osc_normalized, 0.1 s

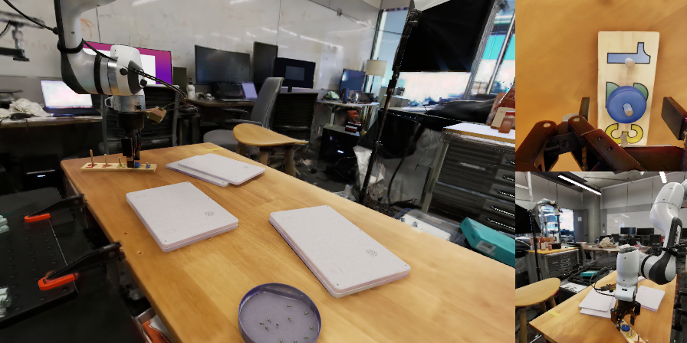R 416 329 27, 0 0 -100, -55 -83 0, 67. Camera 107 -541 333, 67 66 -34, 72 -69 8

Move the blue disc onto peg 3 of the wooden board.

[0.000, 0.000, 0.000, 0.000, 0.000, 0.000, -0.51]
